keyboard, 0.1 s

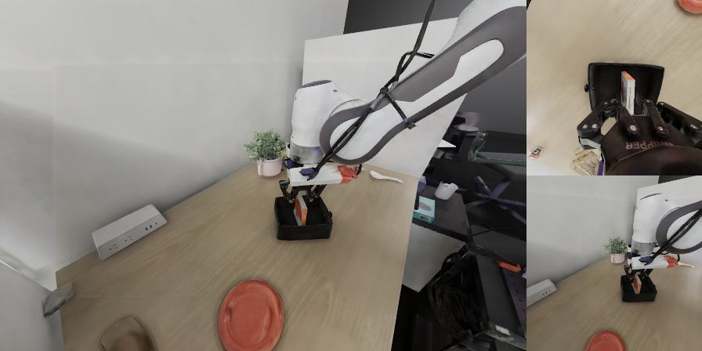R 105 377 416, -1 100 0, -100 -1 -6, 40. Camera 463, -2 53 85, 100 4 0

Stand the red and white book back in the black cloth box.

> r6 z40
